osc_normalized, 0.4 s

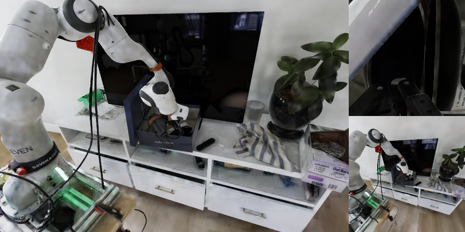R 525 -244 61, 33 0 -94, 52 83 18, 49. Camera -148 -642 714, 70 43 -57, 49 -87 -6

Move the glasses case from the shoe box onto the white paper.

[0.000, -0.002, 0.003, -0.004, -0.008, 0.007, 0.89]
